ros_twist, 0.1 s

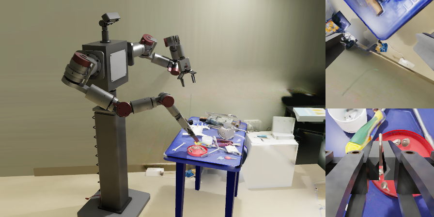R 553 -23 66, 50 31 -81, 52 -86 0, 4. L 369 462 265, 28 0 -96, -64 -75 -19, 82. Camera 940 -1676 883, -32 88 -34, 94 34 0

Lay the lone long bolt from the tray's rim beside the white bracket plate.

right_twist: {linear: {x: -0.098, y: 0.194, z: -0.002}, angular: {x: 0.04, y: -0.04, z: 0.32}}
right_gripper: {position: 0.000}
left_twist: {linear: {x: 0.000, y: 0.000, z: 0.000}, angular: {x: 0.00, y: 0.00, z: 0.00}}
left_gripper: {position: 0.082}
